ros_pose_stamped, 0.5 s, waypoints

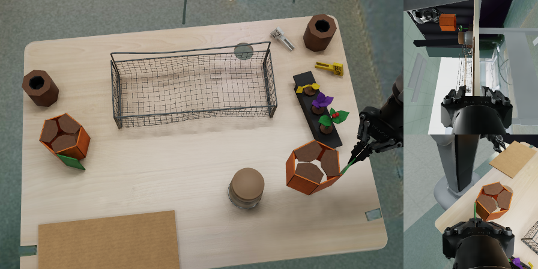R 323 -266 186, -34 37 -86, 74 68 0, 2. L 137 242 1, 88 -47 0, 0 0 -100, 39. Camera 100 46 1077, 33 -4 -94, -11 -99 0
right_pose: {position: {x: 0.3229, y: -0.2657, z: 0.1863}, orientation: {x: -0.389, y: -0.883, z: -0.105, w: 0.240}}
right_gripper: {position: 0.0023}
left_pose: {position: {x: 0.1373, y: 0.2415, z: 0.0014}, orientation: {x: -0.365, y: 0.606, z: -0.606, w: 0.364}}
left_gripper: {position: 0.0393}

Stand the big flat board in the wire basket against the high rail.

right_pose: {position: {x: 0.3230, y: -0.2656, z: 0.1864}, orientation: {x: -0.391, y: -0.883, z: -0.106, w: 0.239}}
right_gripper: {position: 0.0000}
left_pose: {position: {x: 0.1458, y: 0.2360, z: 0.0017}, orientation: {x: -0.361, y: 0.605, z: -0.609, w: 0.364}}
left_gripper: {position: 0.0000}
